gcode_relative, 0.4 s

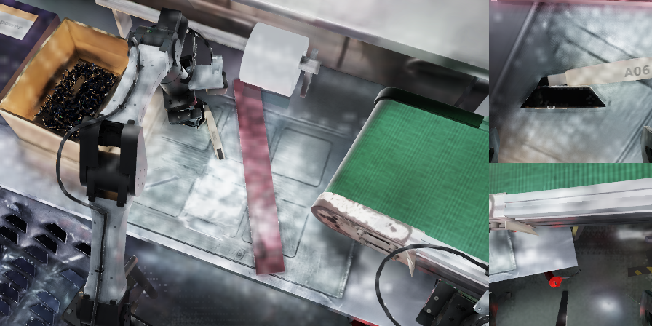R 276 -275 316, 49 0 -87, 0 -100 0, 98. L 473 350 60, 16 -18 -97, -77 -63 0, 97. Camera 15 -51 1154, 33 19 -92, 50 -86 0

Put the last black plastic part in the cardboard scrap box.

T2 G91 G1 X4.4 Y-0.3 Z-9.8 A0.0 B-0.2 C0.1 S98.0
